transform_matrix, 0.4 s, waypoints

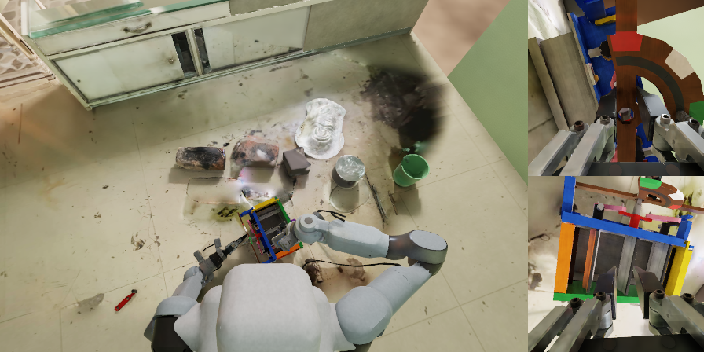R 324 -72 269, 16 26 -95, 74 61 29, 19. L 348 81 122, 63 -77 7, -24 -11 97, 20. Camera 46 15 1509, 41 -2 -91, 0 -100 2
right matrix: -0.657 0.738 0.156 0.324 0.747 0.610 0.264 -0.072 0.099 0.290 -0.952 0.269; gripper: 0.019
left matrix: 0.739 -0.239 0.630 0.348 0.625 -0.109 -0.773 0.081 0.253 0.965 0.069 0.122; gripper: 0.020

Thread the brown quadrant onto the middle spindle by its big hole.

right matrix: -0.657 0.738 0.156 0.324 0.748 0.610 0.262 -0.072 0.098 0.289 -0.952 0.268; gripper: 0.020
left matrix: 0.740 -0.239 0.629 0.352 0.624 -0.107 -0.774 0.068 0.252 0.965 0.070 0.122; gripper: 0.005
